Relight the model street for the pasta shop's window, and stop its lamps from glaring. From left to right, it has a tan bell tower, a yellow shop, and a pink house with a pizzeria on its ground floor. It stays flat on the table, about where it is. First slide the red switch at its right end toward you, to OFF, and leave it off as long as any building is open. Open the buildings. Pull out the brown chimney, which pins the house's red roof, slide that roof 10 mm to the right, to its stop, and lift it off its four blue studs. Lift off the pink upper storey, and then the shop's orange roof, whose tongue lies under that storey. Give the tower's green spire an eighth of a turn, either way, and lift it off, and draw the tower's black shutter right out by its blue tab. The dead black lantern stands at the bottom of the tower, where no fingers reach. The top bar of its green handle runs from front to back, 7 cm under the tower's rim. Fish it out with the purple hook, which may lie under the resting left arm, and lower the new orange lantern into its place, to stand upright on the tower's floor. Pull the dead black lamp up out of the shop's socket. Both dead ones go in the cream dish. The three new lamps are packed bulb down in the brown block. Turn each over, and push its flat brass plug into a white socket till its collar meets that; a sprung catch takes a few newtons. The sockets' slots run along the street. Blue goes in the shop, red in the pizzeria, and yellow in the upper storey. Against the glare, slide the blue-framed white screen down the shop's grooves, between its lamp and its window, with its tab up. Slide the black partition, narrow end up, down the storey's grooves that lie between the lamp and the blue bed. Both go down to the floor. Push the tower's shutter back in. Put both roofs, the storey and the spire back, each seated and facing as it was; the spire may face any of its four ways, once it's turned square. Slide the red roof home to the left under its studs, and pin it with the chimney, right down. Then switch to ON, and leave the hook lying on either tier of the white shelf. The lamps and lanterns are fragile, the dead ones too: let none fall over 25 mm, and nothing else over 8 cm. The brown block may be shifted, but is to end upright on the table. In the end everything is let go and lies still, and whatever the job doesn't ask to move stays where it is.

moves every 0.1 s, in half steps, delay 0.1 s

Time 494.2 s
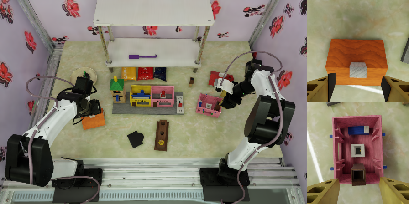C560 R577712373459590512528499596043 L428717361491594534596499526054

L499542497
L500548490496502499500
L498550489494502501500
L501542488494504501500
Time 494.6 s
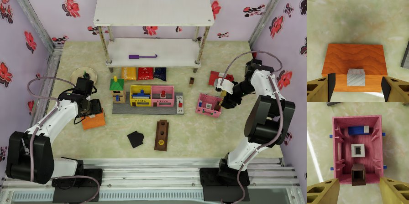C560 R577712373459590512528499596043 L428720363492593535596499527054

L501538491494504501500
L500538490
L499544487494504501500
L500546486493504500500
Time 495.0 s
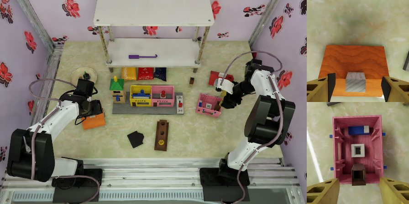C560 R577712373459590512528499596043 L428722363492593536596498527054

L500540486493504500500
L502532487494504501500
L500526486494504501500
L501526484493504500500
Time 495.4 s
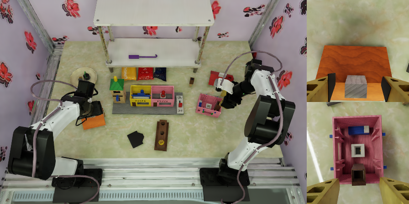C560 R577712373459590512528499596043 L428724364492593536596498527054

L500526483493504500500
L500526483493504500500
L501522484493504500500
L501514491
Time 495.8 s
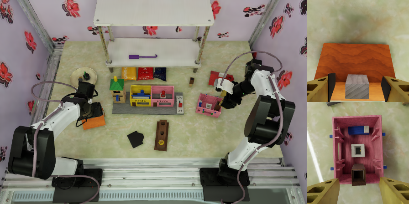C560 R577712373459590512528500596043 L428726362492594534597499526054

L502504497
hold
hold
hold
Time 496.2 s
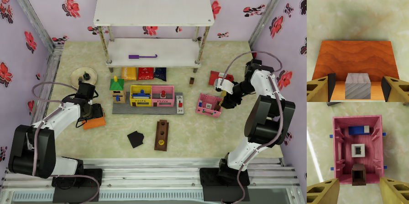C560 R577713373459590512528500596043 L428727362492594533597499525054

L498500499500500500460
L498500499500500500460
L498500499500498500465
L500500500499500502478
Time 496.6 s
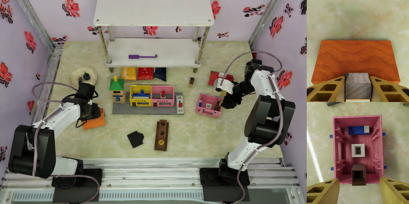C560 R577713373459590512528500596043 L428727362492594533597499525024

L500500500500500500478
L500500500500500500478
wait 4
L501474498
L499446497
L504414493502500501490
L509384494507502500490
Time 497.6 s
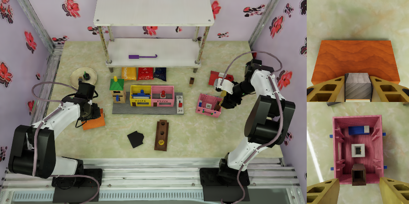C560 R577713373459590512528500596043 L428726361492595531597500525024

L513370492510504500490
L513376480508504498490
L515386471504506501490
L515388467504506501490
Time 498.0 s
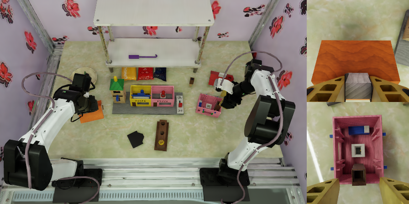C560 R577713373459590512528500596043 L430709362494592538597497523024

L517386468504504501490
L519382469507504500490
L525386471507504500490
L531390473507504500490
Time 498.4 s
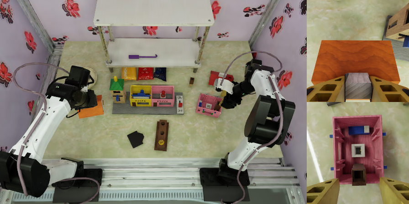C560 R577713373459590512528500596043 L433696361496591540598496519024

L542400478506502499490
L550408483504502501490
L561432493502500501490
L565450501499498502490
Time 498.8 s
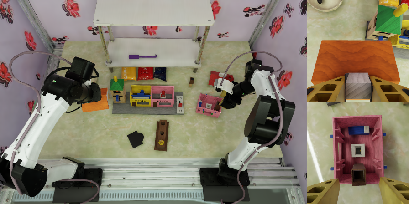C560 R577713373459590512528500596043 L443679359502589545599492511024

L542468499498494503490
L543472505501494503490
L549474509503494502490
L545474509
